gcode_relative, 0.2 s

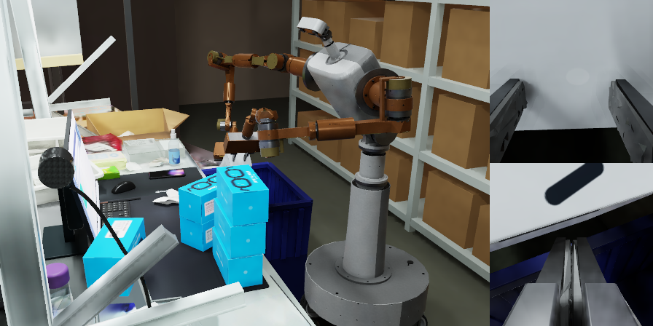R 306 -401 453, 38 78 -49, 89 -45 -3, 0. L 319 -210 571, 0 -58 -82, -100 8 -5, 39. Camera 979 1677 1279, -32 -88 -34, -94 34 0

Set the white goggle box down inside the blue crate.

T1 G91 G1 X-3.9 Y-5.2 Z-9.4 A0.4 B-0.2 C0.3 S0.4
T2 G91 G1 X-4.6 Y-6.3 Z-7.6 A0.0 B0.0 C0.0 S40.1
